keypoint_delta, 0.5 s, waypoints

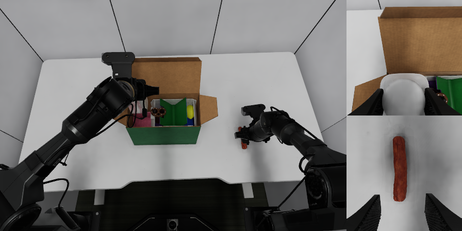R 284 807 288, 0 99 13, 100 -1 10, 44. L -115 566 350, 0 81 59, 100 -1 0, 39. Camera 880, 0 91 42, 100 0 0

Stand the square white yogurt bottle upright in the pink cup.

R497495508494498509503499509 L505554499482505496503503494
